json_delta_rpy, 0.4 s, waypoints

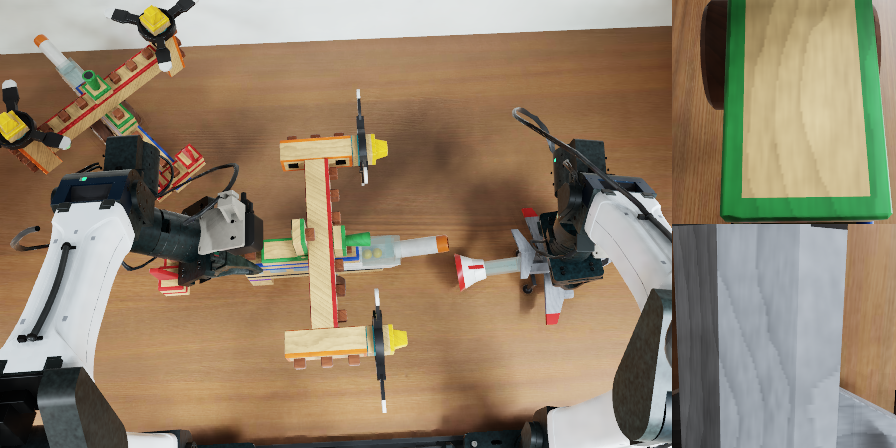R 268 -327 72, -2 -23 -97, -100 -3 2, 57. L 266 136 183, 0 -71 -70, -100 -1 1, 32. Camera 30 27 893, 36 -1 -93, -5 -100 -1

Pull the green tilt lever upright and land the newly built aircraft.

{"right": {"position": {"x": 10.6, "y": 6.8, "z": 49.7}, "rotation": {"roll": -0.2, "pitch": -3.9, "yaw": 0.7}, "grip": 0.61}, "left": {"rotation": {"roll": -0.1, "pitch": 0.0, "yaw": 0.0}, "grip": 0.00}}
